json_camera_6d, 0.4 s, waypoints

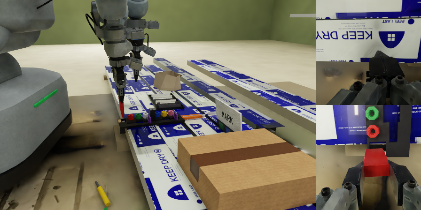R -129 -22 861, 2 89 46, 27 44 -86, 27. L -93 -107 1031, -3 91 42, 26 41 -87, 0. Camera 448, 0 -94 -34
{"right": {"position": [-0.129, -0.022, 0.861], "rotation": [0.964, -0.136, 0.228, 0.265, 0.445, -0.856], "gripper": 0.027}, "left": {"position": [-0.093, -0.107, 1.031], "rotation": [0.966, -0.078, 0.247, 0.257, 0.414, -0.873], "gripper": 0.000}}

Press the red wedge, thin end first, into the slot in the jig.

{"right": {"position": [-0.129, -0.012, 0.858], "rotation": [0.966, -0.135, 0.220, 0.258, 0.472, -0.843], "gripper": 0.000}, "left": {"position": [-0.092, -0.107, 1.031], "rotation": [0.966, -0.077, 0.247, 0.257, 0.414, -0.873], "gripper": 0.000}}
